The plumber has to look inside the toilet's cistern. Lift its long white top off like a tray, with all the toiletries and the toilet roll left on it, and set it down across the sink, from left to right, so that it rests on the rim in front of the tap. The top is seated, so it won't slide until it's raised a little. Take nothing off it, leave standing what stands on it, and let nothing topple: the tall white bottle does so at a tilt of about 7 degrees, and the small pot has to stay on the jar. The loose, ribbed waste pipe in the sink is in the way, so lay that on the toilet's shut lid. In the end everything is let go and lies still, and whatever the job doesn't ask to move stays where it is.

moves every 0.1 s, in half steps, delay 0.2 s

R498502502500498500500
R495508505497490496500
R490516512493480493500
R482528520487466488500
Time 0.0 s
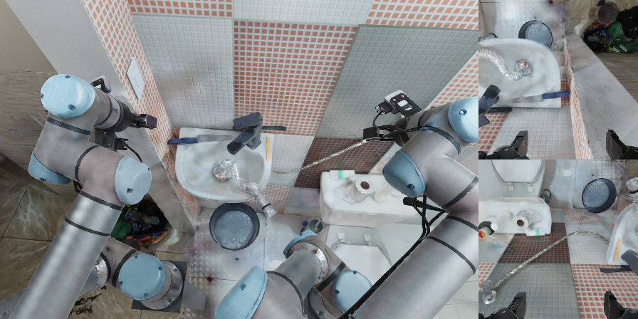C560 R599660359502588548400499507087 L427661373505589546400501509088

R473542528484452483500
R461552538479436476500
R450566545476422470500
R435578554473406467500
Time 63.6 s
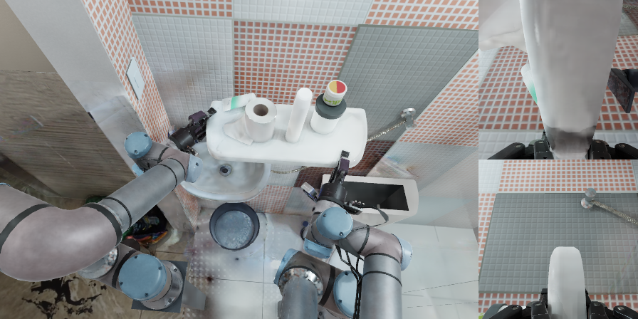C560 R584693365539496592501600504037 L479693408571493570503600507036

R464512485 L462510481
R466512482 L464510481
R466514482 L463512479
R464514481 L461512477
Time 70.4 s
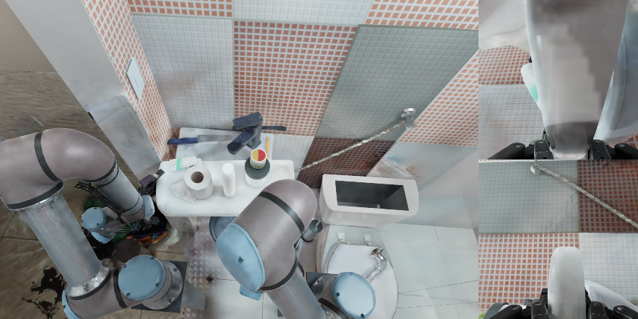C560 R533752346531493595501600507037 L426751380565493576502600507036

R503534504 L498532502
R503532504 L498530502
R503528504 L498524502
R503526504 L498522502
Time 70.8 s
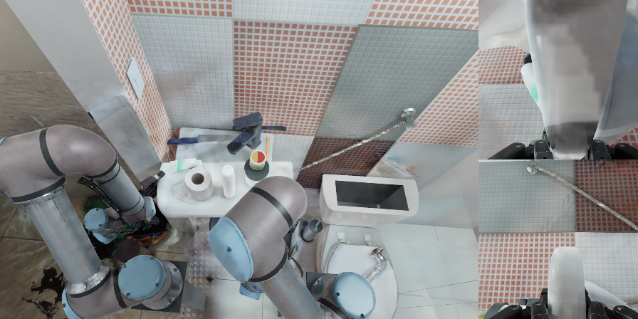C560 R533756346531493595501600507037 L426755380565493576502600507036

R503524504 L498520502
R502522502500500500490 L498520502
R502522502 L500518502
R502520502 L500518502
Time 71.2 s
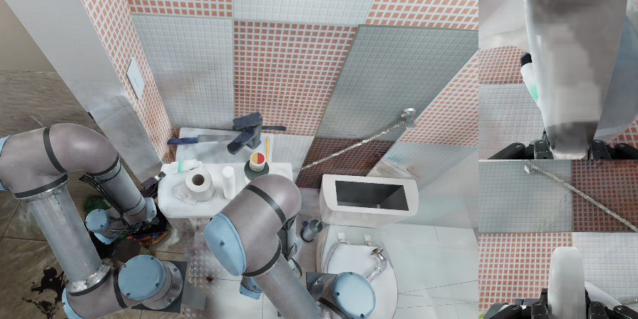C560 R533759347531493595501600507037 L425757381565493576502600507036

R502518502 L500516502
R502516502 L498514502
R502514502 L498514500
R502512502 L498512500
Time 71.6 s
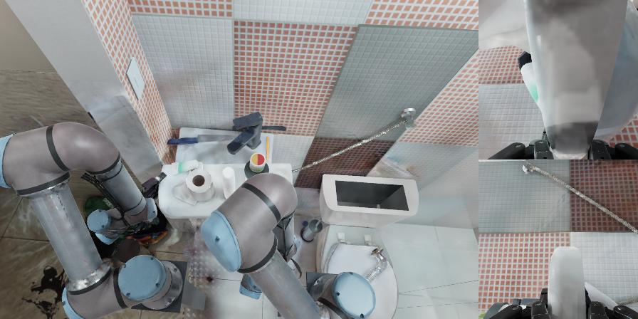C560 R533761347531493595501600507037 L426759381565493576502600507036

R502512502 L498510500
R502512502 L498510500
R502512502 L498510500
R502512502 L498508500
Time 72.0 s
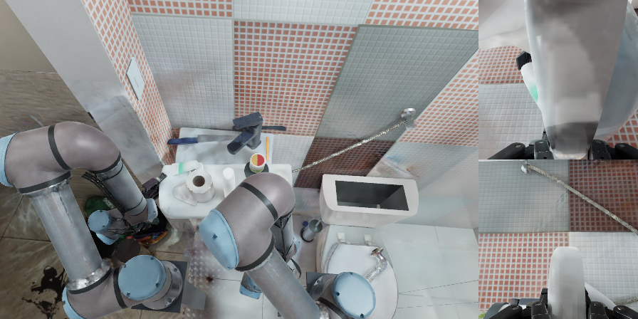C560 R533762347531493595501600507037 L426761381565493576502600507036

R502510502 L498506500
R502510502 L500506500
R502510502 L500504500
R502510500 L500504498
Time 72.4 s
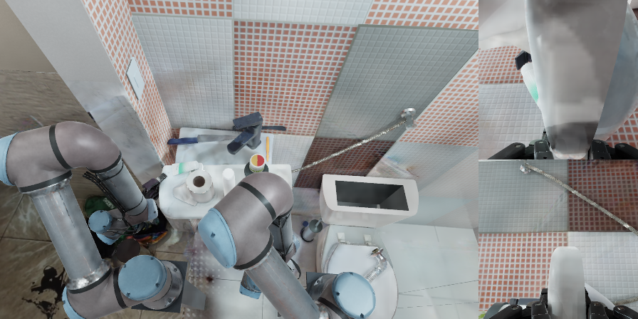C560 R533763347531493595501600507037 L426762381565493576502600507036

R504510499 L500504498
R504510499 L500504498
R504510499
R502510500
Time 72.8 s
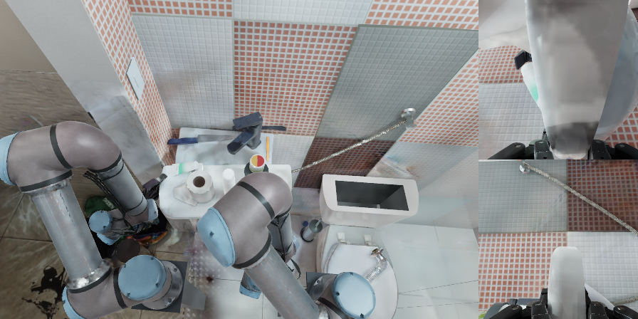C560 R533764347531493595501600507037 L426762381565493576502600507036

R502508500
R502508500
R502506500
R502504500
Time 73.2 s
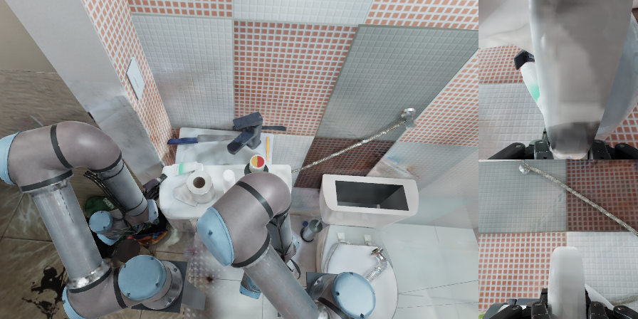C560 R533765347531493595501600507037 L426763381565493576502600507036

R502504500
R504504499
R504504499
R502506500 L500502500
R502508500 L500502500
R502508500 L500504500
R502506500 L500502502
L498502502
hold
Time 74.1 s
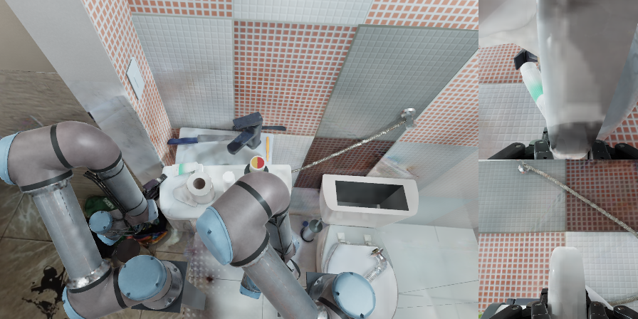C560 R533766347531493595501600507037 L426763381565493576502600507036

hold
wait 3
R502500500500500500520 L498500500502498500522
R502500500500500500520 L498500500502498500522
R502500500500500500520 L498500500502498500522
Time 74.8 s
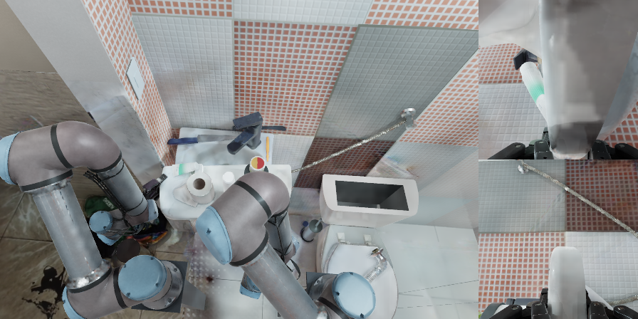C560 R533766347531493595501600507037 L426763381565493576502600507036

R502500500500500500520 L500500500500498500522
R502500500500502500517 L500500500500500500520
hold
hold
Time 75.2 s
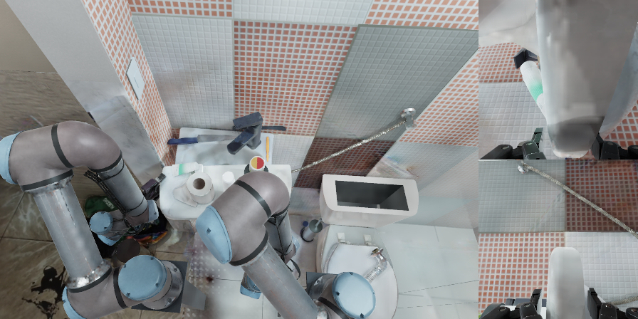C560 R534766347531493595501600507056 L425763381564493576502600508057

hold
hold
hold
hold
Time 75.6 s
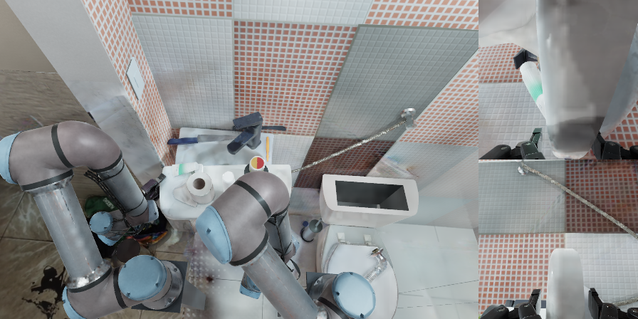C560 R534766347531493595501600507057 L425763381564493576502600507058

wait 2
R498500488498498500500 L491498494
R496500478498496500500 L481500485496500501500
R496500468496494501500 L473500477
R494500460494494501500 L468500472492500502500
R494502460494494501500 L468500472492500502500
